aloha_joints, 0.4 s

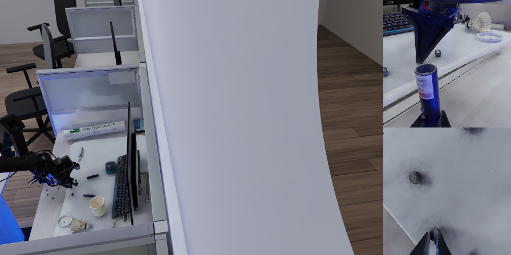R joints 25 121 101 -51 -9 -29, 428 -75 79, 18 26 -95, 82 -58 0, 8. L joints -43 121 31 87 0 2, 327 -17 71, 71 -70 -9, -70 -71 1, 12. Camera 874 -1278 1305, 13 79 -60, 99 -16 0
[-0.749, 2.119, 0.540, 1.527, 0.005, 0.035, 0.13, 0.431, 2.114, 1.770, -0.898, -0.151, -0.501, 0.09]

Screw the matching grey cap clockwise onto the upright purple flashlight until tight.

[-0.749, 2.119, 0.540, 1.527, 0.005, 0.035, 0.00, 0.430, 2.119, 1.766, -0.898, -0.159, -0.500, 0.26]
